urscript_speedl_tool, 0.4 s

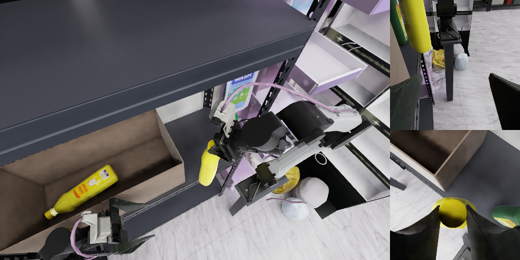R 52 476 255, -79 51 35, 41 1 91, 31. L -142 608 75, 95 -9 29, 29 -3 -96, 86. Camera 800, 0 84 55, 100 0 0

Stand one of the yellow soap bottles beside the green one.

speedl(in_tool([0.036, 0.074, 0.072, -0.53, 0.00, 0.26]), a=5) # right
rq_move(255) # right
speedl(in_tool([0.000, 0.000, 0.000, 0.00, 0.01, 0.01]), a=5) # left
rq_move(0) # left
